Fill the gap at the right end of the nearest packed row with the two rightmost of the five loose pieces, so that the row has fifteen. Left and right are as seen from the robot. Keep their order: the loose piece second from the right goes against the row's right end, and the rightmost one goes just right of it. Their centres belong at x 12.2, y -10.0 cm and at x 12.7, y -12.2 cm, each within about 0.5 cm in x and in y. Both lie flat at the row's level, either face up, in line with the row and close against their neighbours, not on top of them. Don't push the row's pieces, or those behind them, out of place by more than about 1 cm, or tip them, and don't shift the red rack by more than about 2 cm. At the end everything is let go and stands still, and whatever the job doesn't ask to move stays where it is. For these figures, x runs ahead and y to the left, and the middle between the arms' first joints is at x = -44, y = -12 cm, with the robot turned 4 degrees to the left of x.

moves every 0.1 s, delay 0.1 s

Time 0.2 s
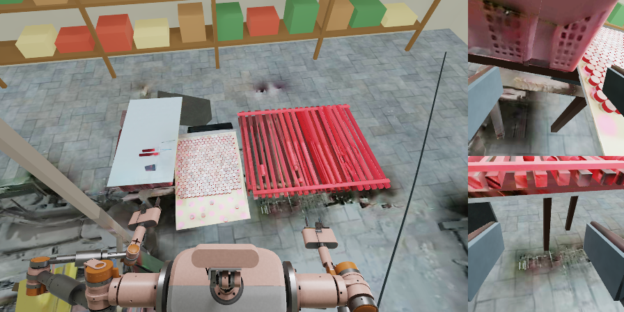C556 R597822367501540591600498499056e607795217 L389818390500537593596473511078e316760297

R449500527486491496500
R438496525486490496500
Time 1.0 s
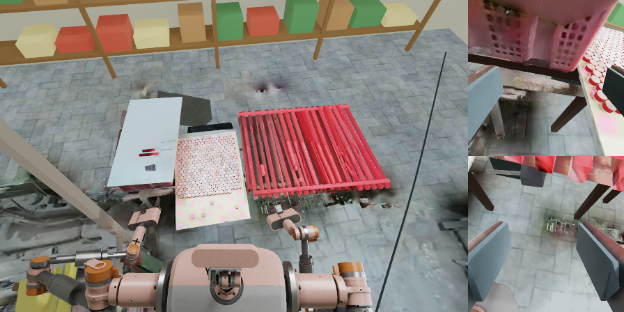C556 R545823377488580559594490533049e575814271 L389818390500537593596473511078e316760297

R429499491484490495500e475491562
R432501489485488494500
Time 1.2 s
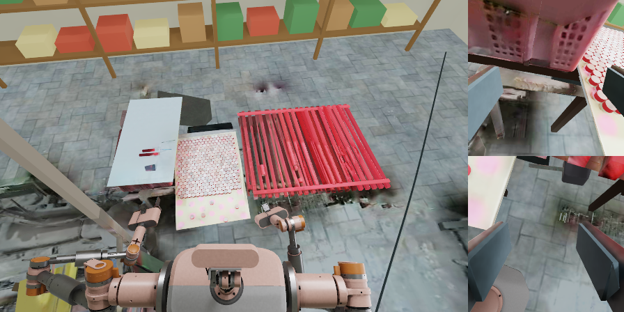C556 R531824374487587548591491540049e567813283 L389818390500537593596473511078e316760297

R431502487485489495500
R433505486484489494500e467478544
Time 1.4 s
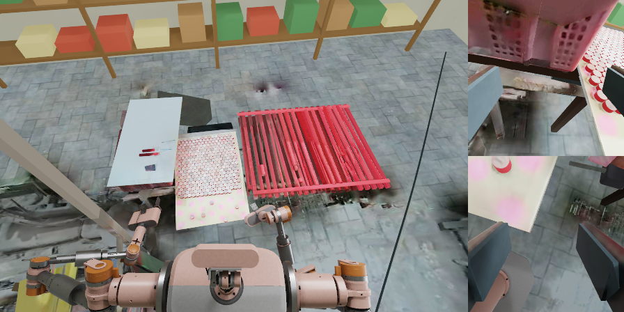C556 R520824373487591539588493547049e562810291 L389818390500537593596473511078e316760297

R435506485484489494500e485476558
R446507489487491495500
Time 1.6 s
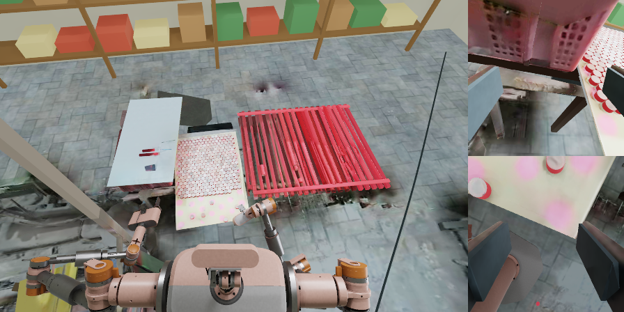C556 R505826369487596526584497554049e556805300 L389818390500537593596473511078e316760297

R457508494490492495500
R471507497494494496500e503480541
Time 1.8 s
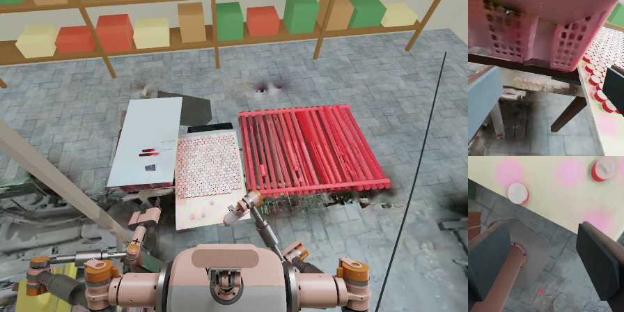C556 R495827367489598516581500559049e555801311 L389818390500537593596473511078e316760297

R483506500497496497500e504485529
R493503501
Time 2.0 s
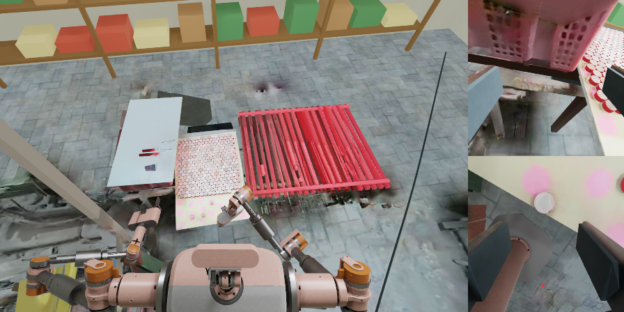C556 R488828366490599510578501563049e555796320 L389818390500537593596473511078e316760297

R499502501
hold
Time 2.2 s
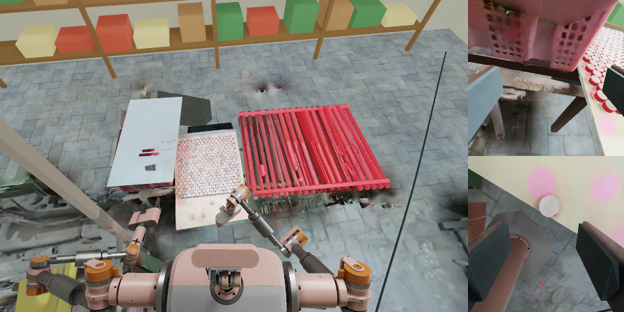C556 R488828366491599510577501563049e556795321 L389818390500537593596473511078e316760297

hold
R499507503
R498513505
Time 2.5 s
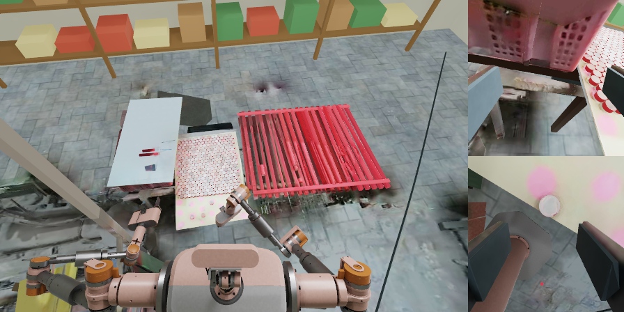C556 R488829366491599510578501563049e556795321 L389818390500537593596473511078e316760297

R498518506
R498521507e511498511
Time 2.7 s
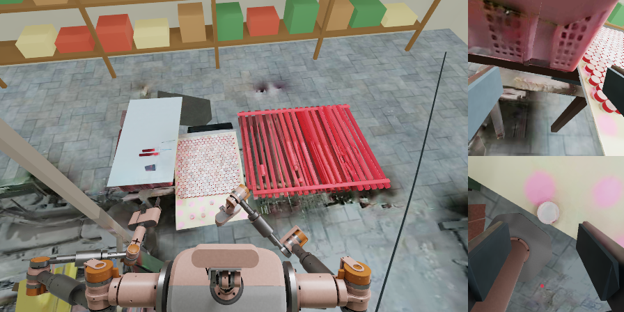C556 R487832368490599511578501563049e557796322 L389818390500537593596473511078e316760297

R498519506e513496514
R499516506
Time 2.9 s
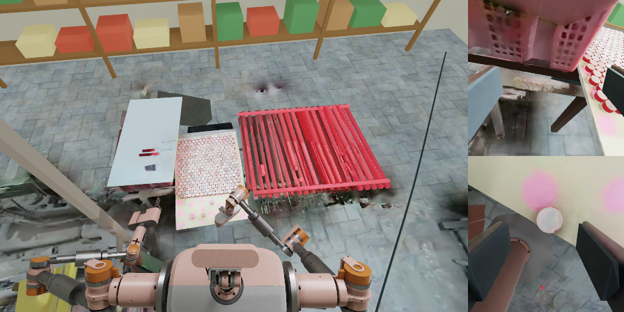C556 R487836369490599510578501563049e558796323 L389818390500537593596473511078e316760297

R499511504
R499507502
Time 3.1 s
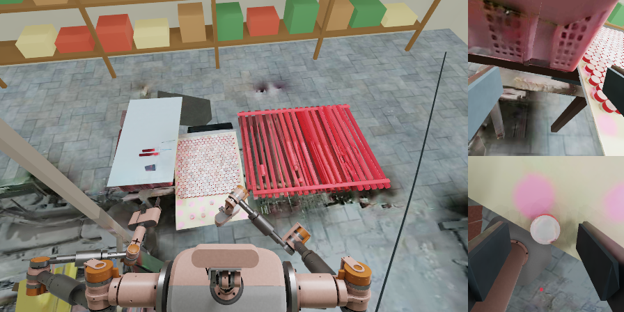C556 R486839370491599511578500563049e559795324 L389818390500537593596473511078e316760297

R499504501e505497508
R500501500e505497508
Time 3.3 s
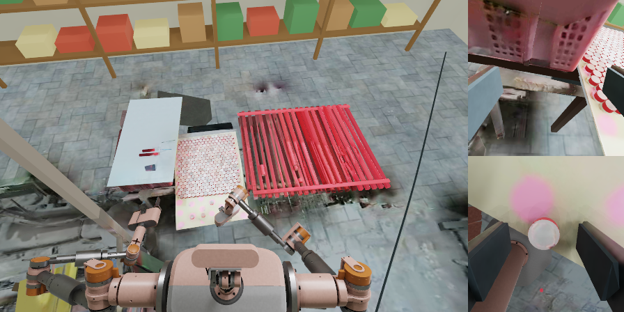C556 R486840370491599510578501563049e560795324 L389818390500537593596473511078e316760297

hold
hold
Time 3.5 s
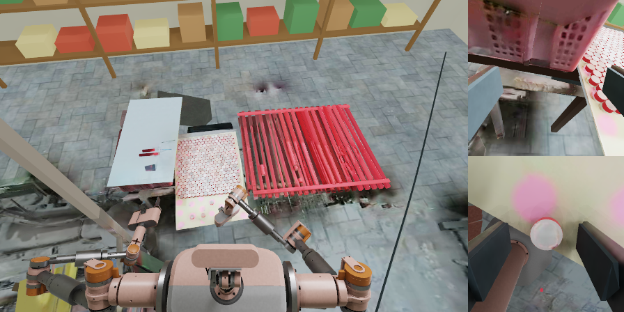C556 R486840370491599510578501563049e561794326 L389818390500537593596473511078e316760297

hold
hold
R500501500500501500463
